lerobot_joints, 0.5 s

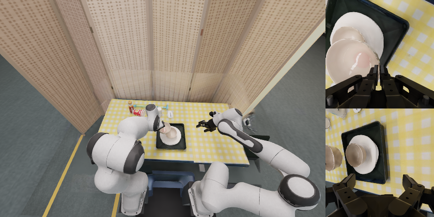R joints 64 -58 -81 -146 -31 126 -26, 423 -271 222, 7 53 -84, -12 -83 -54, 85. L joints 0 -5 -19 -148 -16 148 101, 437 88 175, 6 -15 -99, -46 87 -16, 4. Camera -119 53 1151, 63 0 -78, 3 -100 2
{"right_j1.pos": 63.6, "right_j2.pos": -58.4, "right_j3.pos": -80.9, "right_j4.pos": -146.3, "right_j5.pos": -31.3, "right_j6.pos": 126.3, "right_j7.pos": -26.3, "right_grip.pos": 100, "left_j1.pos": -0.4, "left_j2.pos": -5.4, "left_j3.pos": -18.5, "left_j4.pos": -147.7, "left_j5.pos": -16.3, "left_j6.pos": 147.8, "left_j7.pos": 101.4, "left_grip.pos": 4}

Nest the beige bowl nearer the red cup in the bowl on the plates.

{"right_j1.pos": 63.6, "right_j2.pos": -58.4, "right_j3.pos": -80.9, "right_j4.pos": -146.3, "right_j5.pos": -31.3, "right_j6.pos": 126.3, "right_j7.pos": -26.3, "right_grip.pos": 100, "left_j1.pos": -3.4, "left_j2.pos": 1.2, "left_j3.pos": -22.5, "left_j4.pos": -145.2, "left_j5.pos": -11.8, "left_j6.pos": 153.4, "left_j7.pos": 90.9, "left_grip.pos": 0}
